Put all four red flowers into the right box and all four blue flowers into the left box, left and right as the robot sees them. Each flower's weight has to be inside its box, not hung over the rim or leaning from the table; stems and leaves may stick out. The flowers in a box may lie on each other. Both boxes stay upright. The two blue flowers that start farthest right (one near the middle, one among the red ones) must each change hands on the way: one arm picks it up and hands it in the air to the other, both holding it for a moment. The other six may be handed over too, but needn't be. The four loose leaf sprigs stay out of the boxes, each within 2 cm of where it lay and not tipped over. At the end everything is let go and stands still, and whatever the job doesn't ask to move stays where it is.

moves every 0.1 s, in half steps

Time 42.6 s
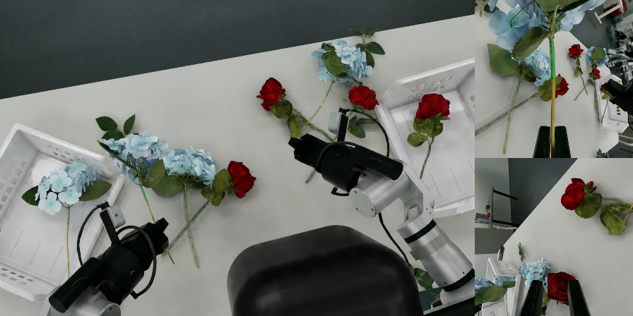C573 R539745335446562557571570491023e606702246 L461733284540561568570431520003e422684180

R574566583494548467500 L368524476484496539498
R570562582493546469500 L367522478484496539498
R567560577495546470500 L368524476484494539498
R549546560496534476500 L369522479484494537498
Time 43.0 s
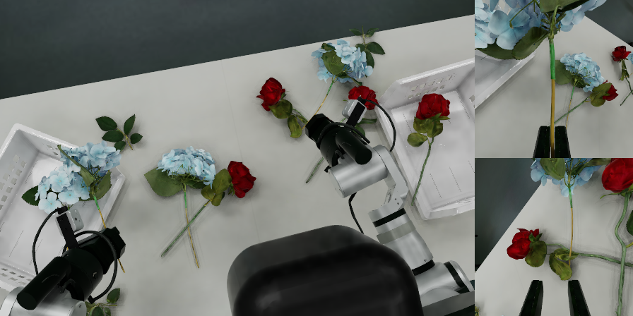C573 R554758351483573566578551464023e590706251 L434738280518577561585456530003e415675180

R533534541496524484500 L370524477482494537498
R519516523498514493500 L367522478484496537498
R504506507e509494515 L369522479484496537498
Re520494509 L373534482484496537498
